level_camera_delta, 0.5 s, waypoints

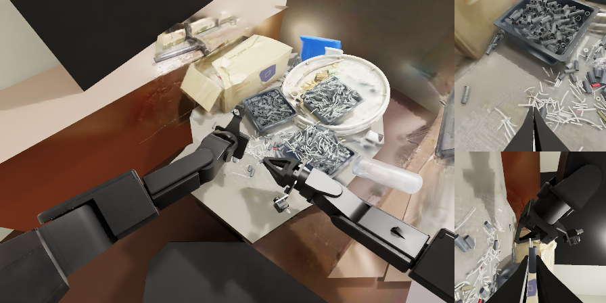R 110 497 257, -81 7 59, -3 -100 8, 8. L 35 539 367, 37 66 66, 88 0 -48, 1. Base. Camera 602, 0 86 50, 100 0 0

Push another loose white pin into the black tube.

R500500500500500500493 L495431363502543499500 B500500500
